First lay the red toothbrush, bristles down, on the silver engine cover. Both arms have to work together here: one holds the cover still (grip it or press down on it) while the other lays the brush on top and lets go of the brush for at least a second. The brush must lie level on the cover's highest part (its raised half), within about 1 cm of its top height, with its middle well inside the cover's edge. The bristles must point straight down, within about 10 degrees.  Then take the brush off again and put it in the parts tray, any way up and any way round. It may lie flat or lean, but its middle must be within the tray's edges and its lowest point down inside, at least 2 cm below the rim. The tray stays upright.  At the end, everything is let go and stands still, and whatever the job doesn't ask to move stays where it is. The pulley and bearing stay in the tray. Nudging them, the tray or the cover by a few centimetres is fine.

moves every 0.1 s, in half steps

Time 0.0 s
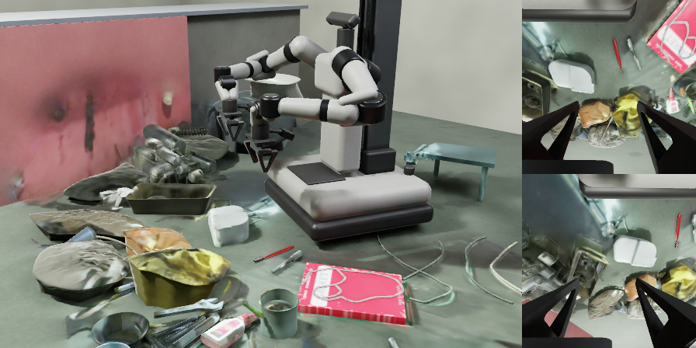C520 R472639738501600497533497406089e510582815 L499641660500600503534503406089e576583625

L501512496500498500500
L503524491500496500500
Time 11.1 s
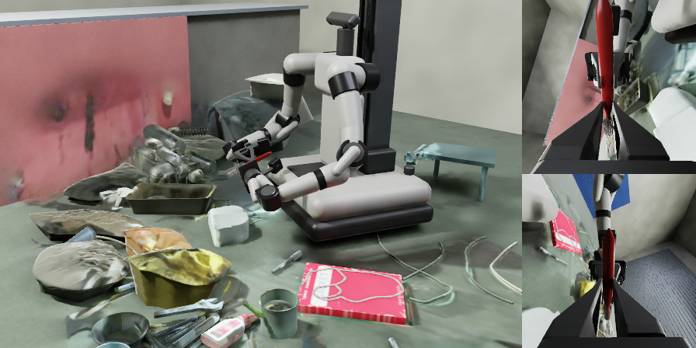C520 R494647691535499406468406489016e529635791 L484651690467499595532594512016e569626646

L503500499500500500527
L505502485500500500522
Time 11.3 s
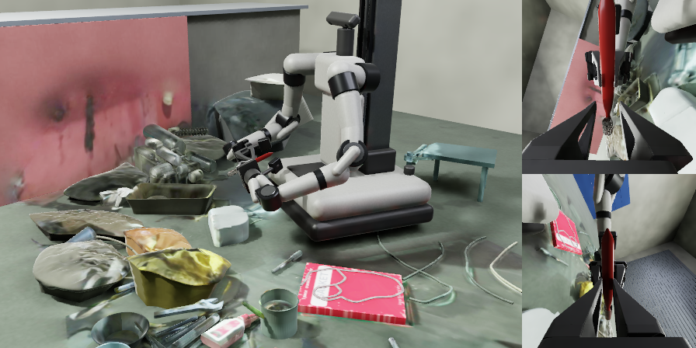C520 R494647691536499407468406489016e529635791 L484651690467499594532594512037e569626646

L508502471
R494508500513498505490 L505514455494498500500e493486489
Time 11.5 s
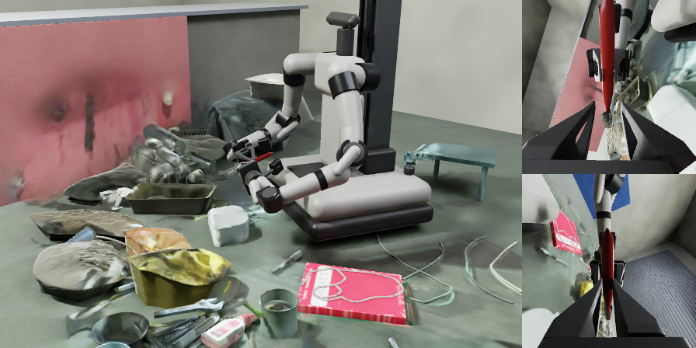C520 R494647691536500407468406488016e529635792 L484652687466499594532594512038e569625646

R489514501523496512490 L499524449485496501500e491488490
R480528504537492521490 L489530452478494503500
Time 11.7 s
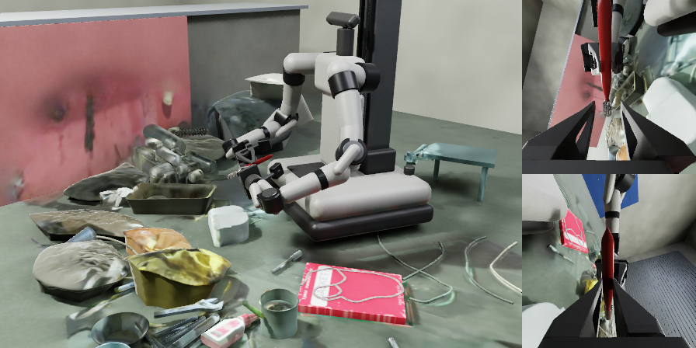C520 R494650691538510408473406478015e527633793 L484655681464506593532595506038e568624645

R472534503543492528490 L485530465475492504500
R471542505547492529490 L480536485475492504500
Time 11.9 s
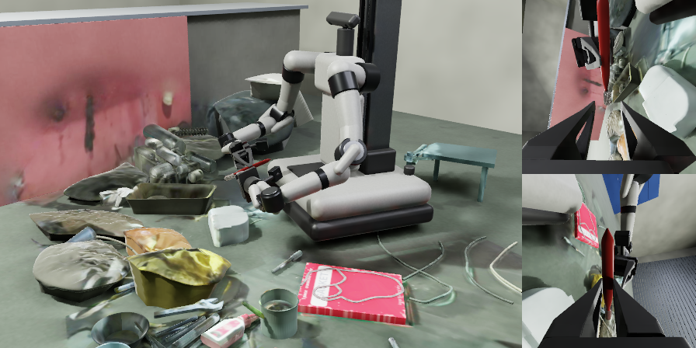C520 R491653691539528412482409464015e522629794 L482657677461513591530595499038e568624645

R471544505545492528490 L480540491475492504500e502502501
R473546505545492528490 L477546492476492502490e503500499
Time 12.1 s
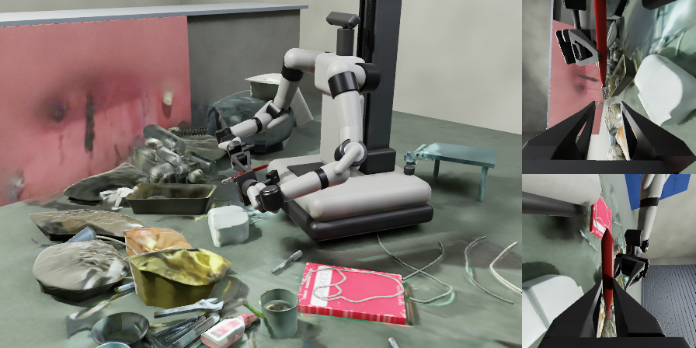C520 R489658691538544419492414449015e519626795 L480662676458521588529595491037e568625646

R471546505545492528490 L479542493476492502490
R472548507546492526490 L474540491473490503486
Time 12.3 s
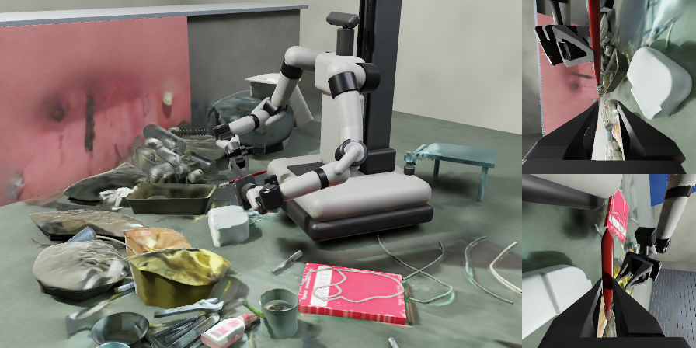C520 R487663692536560428502423436015e515623794 L478666674455529585529594483027e568625646

R473546505546492526490 L472538497473490505493
R473546505545494528490 L478546503473492503489
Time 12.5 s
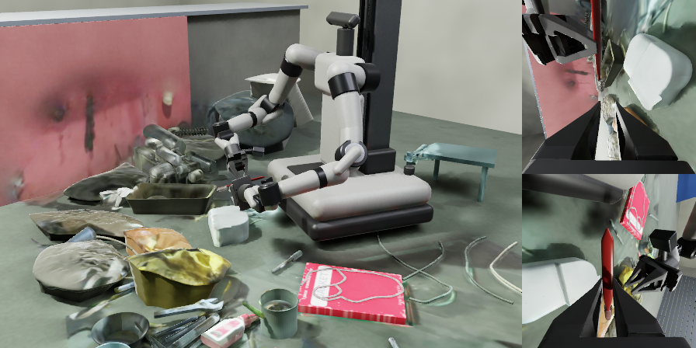C520 R485668693532574440511435425015e512620792 L475670673452536580528593475020e569626647

R475546504545494528490 L480550504476492502493
R478546503545492528490 L478546503475490504490
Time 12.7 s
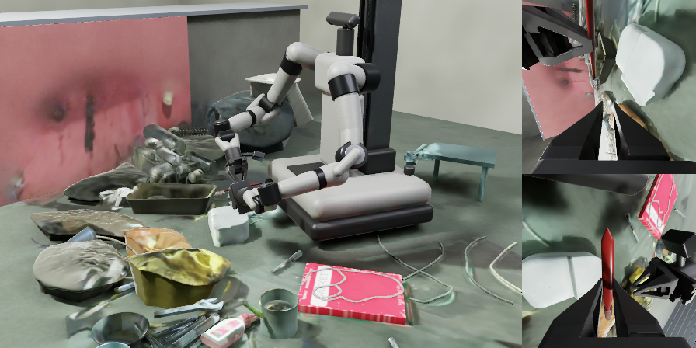C520 R484673693525585454519449416015e510619789 L473675673449542575528590468013e569628648

R478544501543492528490 L475544504473490503495e507510509
R478544501543494528490 L478546507473492503494e509510511
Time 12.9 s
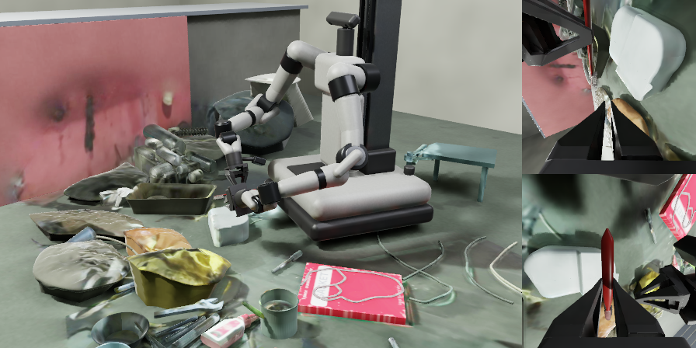C520 R483677693520591465525461411015e509618787 L470677672445546570528589463007e570629649

R482544502546494526490 L485550512474494502500
R487540502541494523490 L486546510478492503495
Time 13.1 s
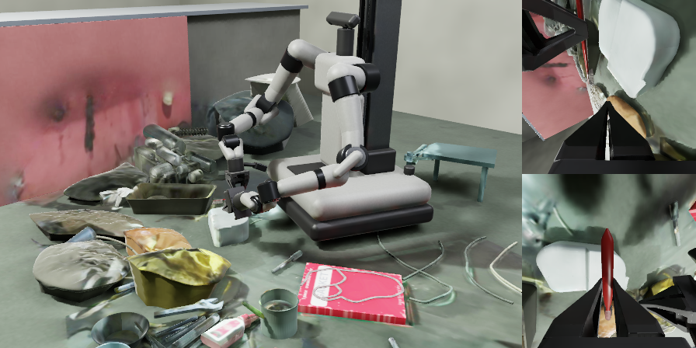C520 R482683694510598484531481407015e507618781 L468683672442554562528584454000e570630650

R485534499533494520490 L490542518480494502500
R487538502524496517490 L491542520487496500500
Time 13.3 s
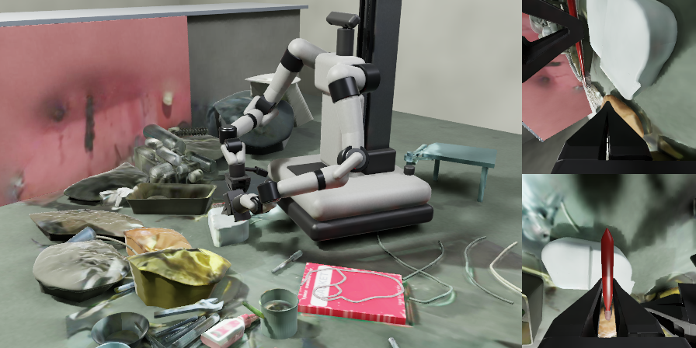C520 R481687694504600494534493406015e506618777 L467687673441557557529581449000e571632652

R489542502517498512490e491490470 L490542518491498501500
R495536502511500506490e490488480 L492536516
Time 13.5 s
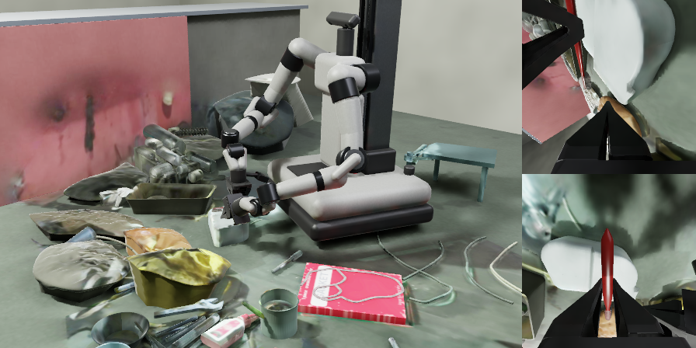C520 R481691694501600500535499407015e506618774 L466692674441559555530579447000e570633653

R490526503 L497528516
R487512500 L494514511
